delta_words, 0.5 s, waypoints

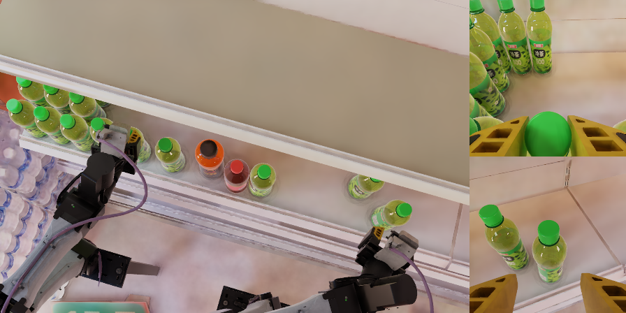R 347 1246 90, 48 51 71, 83 1 -56, 50. L -251 1296 343, 24 43 87, 96 0 -27, 30. Camera 1495, 0 98 22, 100 0 0

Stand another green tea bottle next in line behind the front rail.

R down 1 tipaway 0 open 1 L down 2 near 1 tipnear 1 open 20
